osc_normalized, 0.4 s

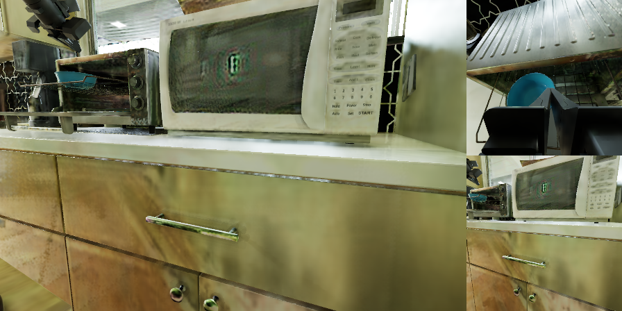R 387 189 258, 75 26 -60, 15 -96 -22, 0. Camera -45 -595 57, 86 49 -16, 49 -87 0

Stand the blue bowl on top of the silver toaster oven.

[0.018, 0.007, -0.077, -0.010, -0.003, -0.033, 0.30]
